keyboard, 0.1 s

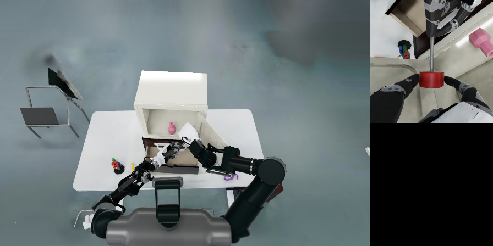R 33 916 552, 21 85 48, -74 -18 65, 34, tips 10 110 203, 8 171 211, -5 121 139, -23 127 137, -41 133 146. L 2 967 532, 92 -34 20, -1 47 88, 5, tips 4 119 197, 6 155 201, 14 120 137, 31 123 129, 49 129 136. Camera 1267, 1 82 57, 100 -1 0

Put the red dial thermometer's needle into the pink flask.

R> x34 L> z22 thumb 0 -1 0 index 0 2 1
